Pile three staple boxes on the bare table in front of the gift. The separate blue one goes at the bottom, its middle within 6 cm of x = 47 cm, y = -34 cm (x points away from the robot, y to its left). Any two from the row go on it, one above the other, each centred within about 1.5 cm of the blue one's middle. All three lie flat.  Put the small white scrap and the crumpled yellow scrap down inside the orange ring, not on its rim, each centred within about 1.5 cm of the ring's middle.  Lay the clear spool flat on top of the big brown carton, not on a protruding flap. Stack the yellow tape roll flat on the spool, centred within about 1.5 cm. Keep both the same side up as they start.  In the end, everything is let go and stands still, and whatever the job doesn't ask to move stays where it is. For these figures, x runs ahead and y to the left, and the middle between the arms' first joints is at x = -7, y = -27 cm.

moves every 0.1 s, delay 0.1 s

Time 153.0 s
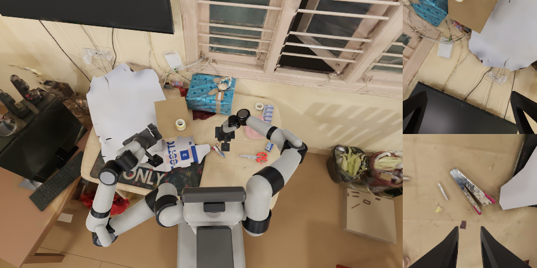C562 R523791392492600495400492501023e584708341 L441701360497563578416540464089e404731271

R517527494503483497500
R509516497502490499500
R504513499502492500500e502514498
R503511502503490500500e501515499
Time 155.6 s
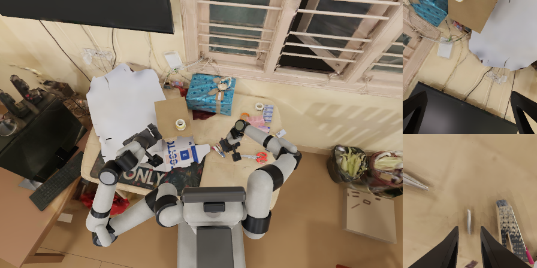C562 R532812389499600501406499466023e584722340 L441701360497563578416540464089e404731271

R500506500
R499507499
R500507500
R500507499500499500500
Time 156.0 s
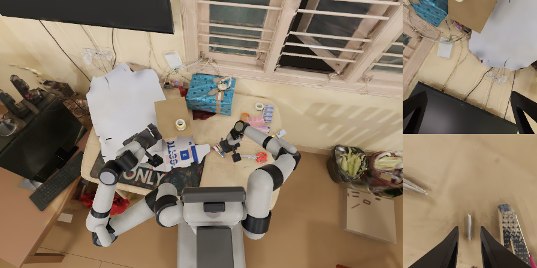C562 R532814389499600501406499466023e583723340 L441701360497563578416540464089e404731271

R500507500
R499507501
R499506499
R499506498
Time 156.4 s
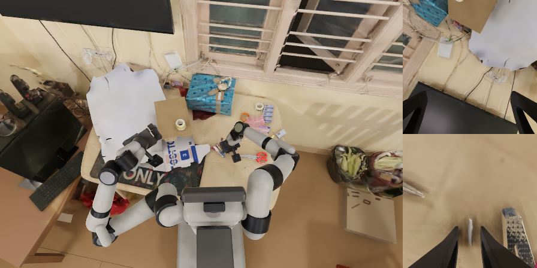C562 R532817389499600501406500465023e583724340 L441701360497563578416540464089e404731271

R500500500
hold
hold
hold
R501500501501500500476
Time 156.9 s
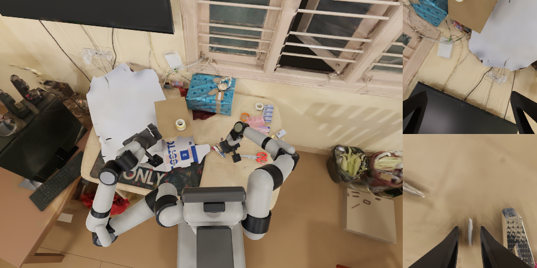C562 R532817389499600501406499465023e583725340 L441701360497563578416540464089e404731271

R500499501500500500476
R499498500500500500489
hold
hold
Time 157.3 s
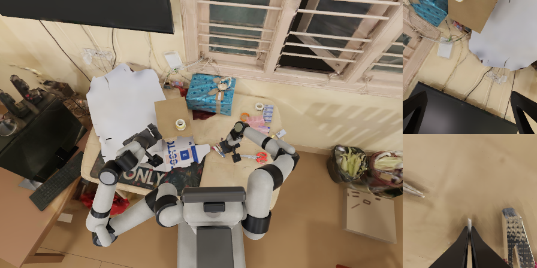C562 R532817389499600501406499465003e582725340 L441701360497563578416540464089e404731271

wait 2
R500497500
R500494501
R500487503
R501483502
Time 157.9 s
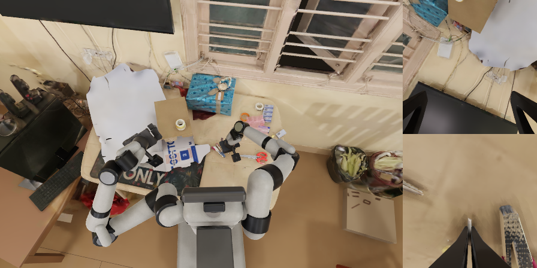C562 R532815390498600501406499466003e583724340 L441701360497563578416540464089e404731271

R502478502501504500497
R503475501501509501497
R505477506503514501497
R509479510503517501497
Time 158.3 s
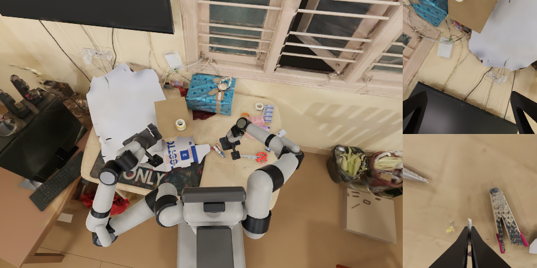C562 R531806391496600502403497474003e586718339 L441701360497563578416540464089e404731271

R511484512503519502497
R512487514503519502497
R513490516502519502497
R512491519502519503497
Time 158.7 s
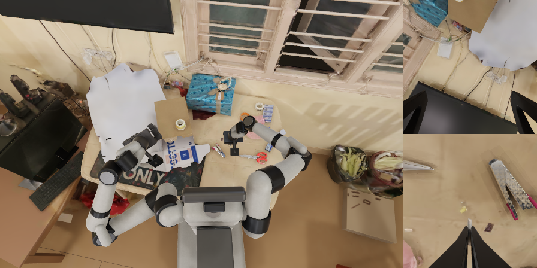C562 R535801395494600506400494501003e590714336 L441701360497563578416540464089e404731271

R513492522503519503497
R514495521503520502497
R515498519502520502497
R514500519502520503497
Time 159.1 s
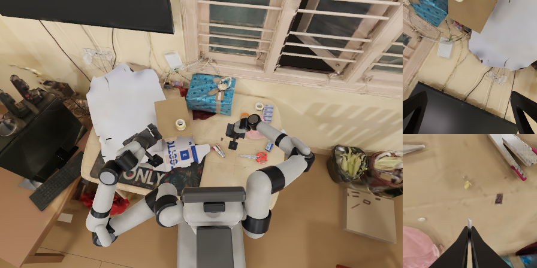C562 R538797404492599513404488527003e592712334 L441701360497563578416540464089e404731271

R515502519502520503497
R515503519502520503497
R515503518502520503497
R515502518502519502497
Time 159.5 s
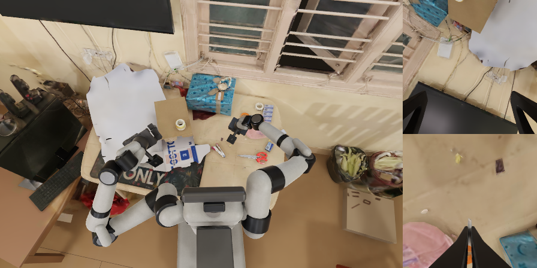C562 R543796412491598519416482551003e593714334 L441701360497563578416540464089e404731271

R515502519501519502497
R514502519501520503497
R511502519502520504497e498513501
R509503518502519504497e497514501
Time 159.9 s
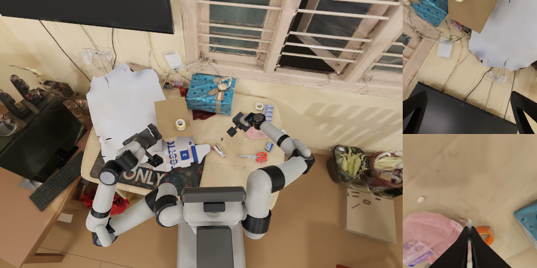C562 R549796420493597523432478570003e593715334 L441701360497563578416540464089e404731271

R510505517501519503497
R509505517501519503497
R510503519502519503497
R510503519502519504497
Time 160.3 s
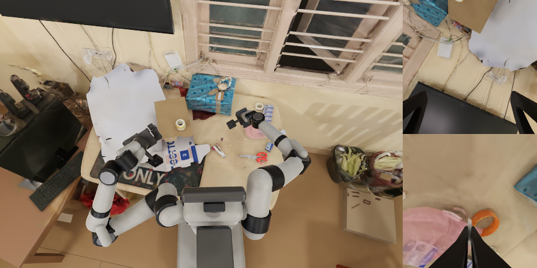C562 R553796429496596529458472586003e590720335 L441701360497563578416540464089e404731271

R510504518502520504497
R510505518502520504497
R508506519502519504497
R508506520503519504497
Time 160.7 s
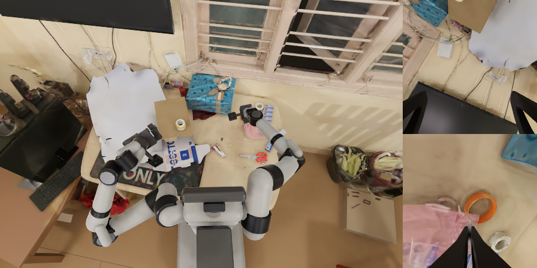C562 R559797437500595532485469594003e586724338 L441701360497563578416540464089e404731271

R507509517503516503497
R505510514502512502497
R505510511501509501497
R503506508501505501497
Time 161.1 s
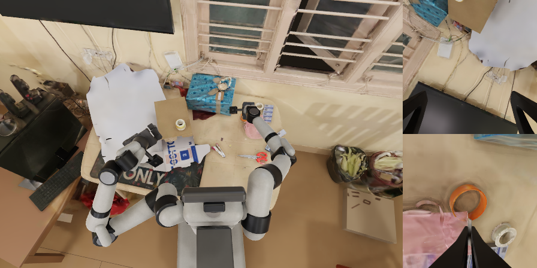C562 R562800443503594534506466594003e580728342 L441701360497563578416540464089e404731271

R501506505
R501508503
R502510501
R501510501
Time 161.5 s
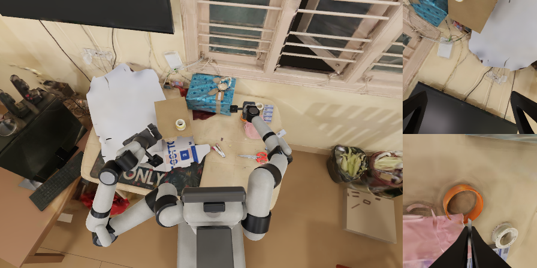C562 R562802445503594534509466593003e577729343 L441701360497563578416540464089e404731271

R501509502
R501508503
R500506502
R500503501
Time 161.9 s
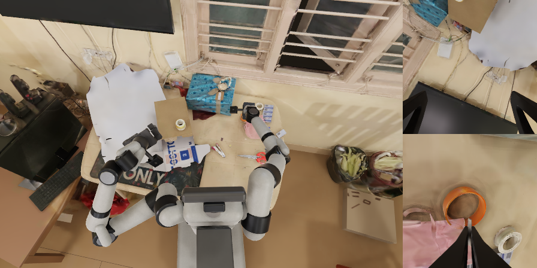C562 R563804446503594534509466593003e576730344 L441701360497563578416540464089e404731271

hold
hold
hold
hold
hold
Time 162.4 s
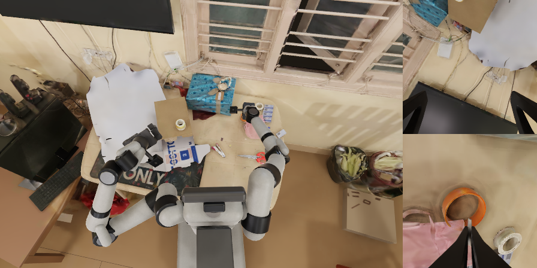C562 R563805446503594535509465593003e575731344 L441701360497563578416540464089e404731271

hold
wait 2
R498504503501498499497
R496508506502495498497
R495507504501496499497
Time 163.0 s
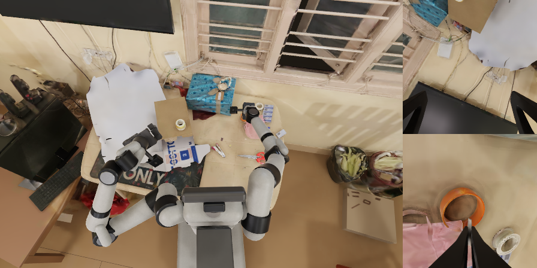C562 R563806447504593536507464593003e574731344 L441701360497563578416540464089e404731271

R495506503501497499497
R497505504501497498497
R498507503501497498497
R497506503501497499497
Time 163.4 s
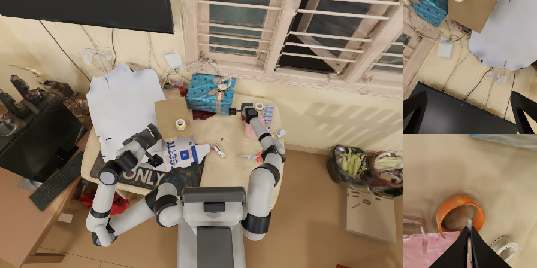C562 R562809448504593537501463593003e572732346 L441701360497563578416540464089e404731271

R498506502501497499497
R499507501501497499497
R499506499501497499497
R499503499
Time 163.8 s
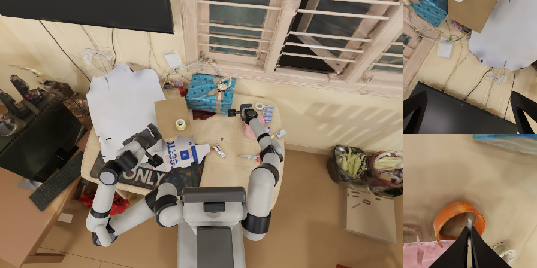C562 R561811449504592539497461592003e570733346 L441701360497563578416540464089e404731271

hold
hold
hold
R499499500500500500514
R500499501500500500506
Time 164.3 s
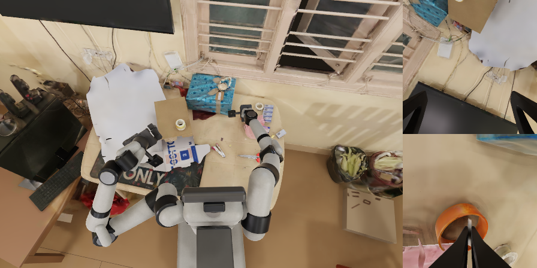C562 R561812449504592539496461592004e570733346 L441701360497563578416540464089e404731271

hold
hold
hold
hold
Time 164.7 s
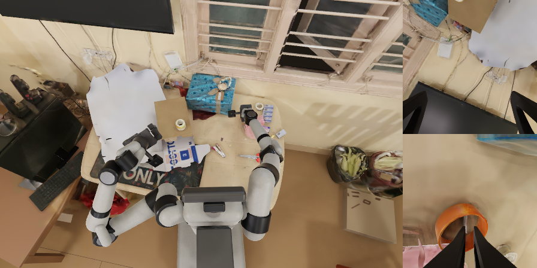C562 R561812449504592539496461592008e570733346 L441701360497563578416540464089e404731271

hold
R500498500
R500496501
R500491503
R500487503
R500481502
R501479500
R507475495499498500527
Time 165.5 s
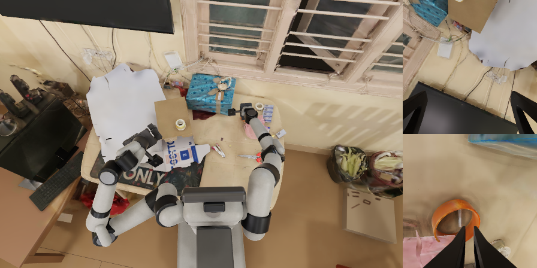C562 R560807449503592540496461592008e572731345 L441701360497563578416540464089e404731271

R513472491498496500527
R524478484497495499516
R530486478496494499500
R529494475494493499500
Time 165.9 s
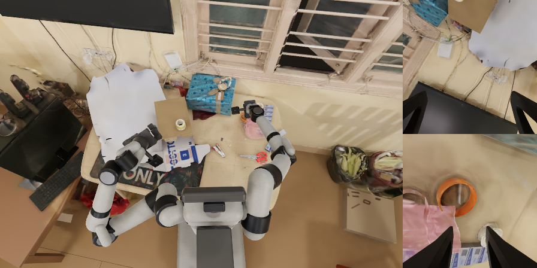C562 R565798445501593538490463592034e582726341 L441701360497563578416540464089e404731271

R529497474494493499500
R527499473495493499500
R528500472495493499500
R519501481496496500500
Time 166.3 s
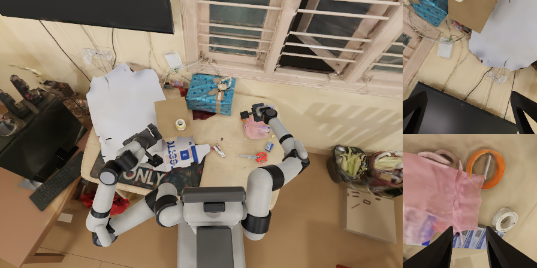C562 R576796436499595532480468593034e591721335 L441701360497563578416540464089e404731271

R519503480495496500500
R518503476494493501500
R527503471494492500500
R523503480496496499500
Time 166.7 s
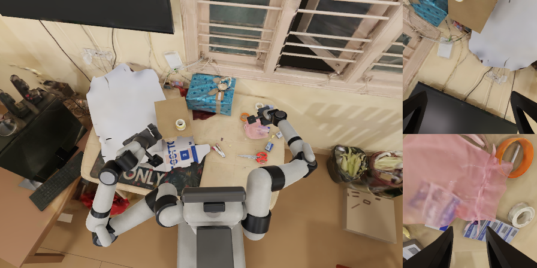C562 R584796429496596526471474592034e596718331 L441701360497563578416540464089e404731271

R520504482496496499500
R519506478495494501500
R527507473494494500500
R525506481496498499500
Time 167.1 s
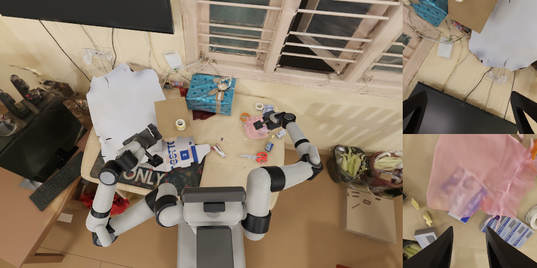C562 R591798421494598520462479590034e599716328 L441701360497563578416540464089e404731271

R517507488498497499500
R510509490498495500500
R513513488497497500500
R511512490497498500500
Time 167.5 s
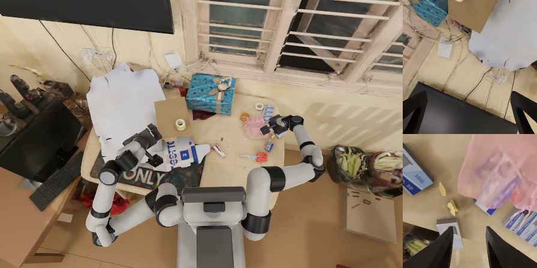C562 R599801415495599515458484589034e600715326 L441701360497563578416540464089e404731271

R505507495
R501506499
R500507500500499501500
R500509499
